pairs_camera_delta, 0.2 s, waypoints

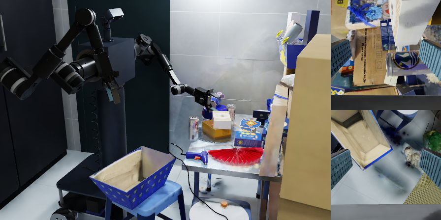R -204 -32 1417, 26 94 23, 36 13 -92, 84. L 314 -32 2089, 53 34 -78, 3 91 42, 84. Camera 822, 0 -94 -34

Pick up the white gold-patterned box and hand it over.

R: rotation rx=+0.0 ry=+0.0 rz=-0.1 | L: position x=+12 y=+33 z=-5 rotation rx=+0.0 ry=-4.7 rz=+2.8
